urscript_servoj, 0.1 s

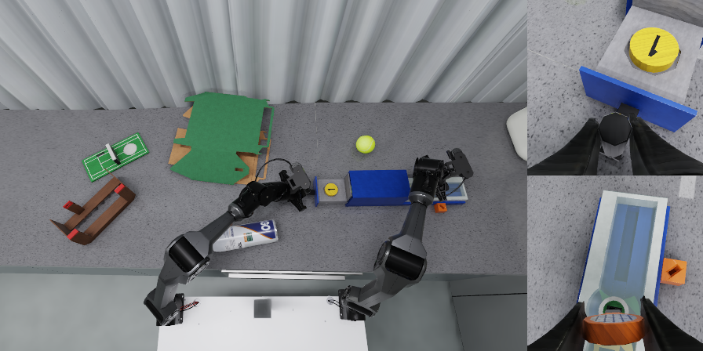R joints -23 101 -95 -26 67 63, 348 -566 127, 16 -52 -84, -98 -20 -6, 36. L joints -47 119 -100 -30 32 39, 357 -156 64, 30 -67 -68, -91 -41 0, 20. Camera -1 -4 1056, 38 -1 -92, -3 -100 0
servoj([-0.4055, 1.7673, -1.6546, -0.4505, 1.1680, 1.0924]) # right
rq_move(164) # right
servoj([-0.8147, 2.0801, -1.7465, -0.5213, 0.5553, 0.6736]) # left
rq_move(205) # left

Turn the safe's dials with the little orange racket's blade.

servoj([-0.4034, 1.7977, -1.6507, -0.4560, 1.1615, 1.0976]) # right
rq_move(255) # right
rq_move(255) # left
